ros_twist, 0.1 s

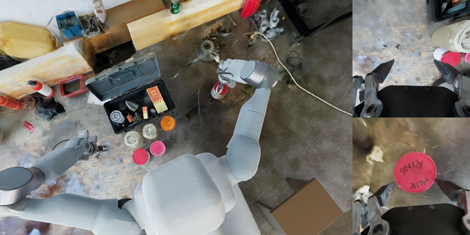R 431 -490 108, 0 1 -100, -71 71 0, 101. L 337 350 236, 0 0 -100, -26 -96 0, 100. Camera 101 -19 1476, 18 -9 -98, -42 -91 0

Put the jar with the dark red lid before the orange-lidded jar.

right_twist: {linear: {x: 0.005, y: 0.002, z: 0.003}, angular: {x: 0.00, y: 0.00, z: 0.00}}
right_gripper: {position: 0.098}
left_twist: {linear: {x: 0.000, y: 0.000, z: 0.000}, angular: {x: 0.00, y: 0.00, z: 0.00}}
left_gripper: {position: 0.101}
